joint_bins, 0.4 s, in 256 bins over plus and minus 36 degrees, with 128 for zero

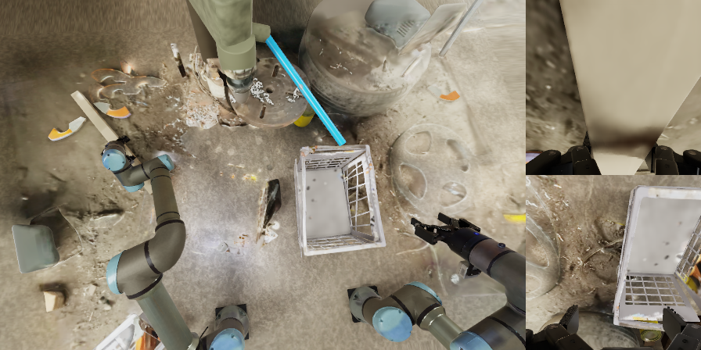R joints -70 -53 -112 -77 81 16, 377 -359 435, 49 2 -87, -3 100 0, 87. L joints 109 -21 47 -158 -79 -12, 885 799 28, 55 40 -73, -59 81 0, 50. Camera 425 181 1113, 20 -8 -98, -11 -99 6

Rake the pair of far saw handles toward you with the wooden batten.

128 128 128 128 128 128 254 138 131 120 131 99 160 26
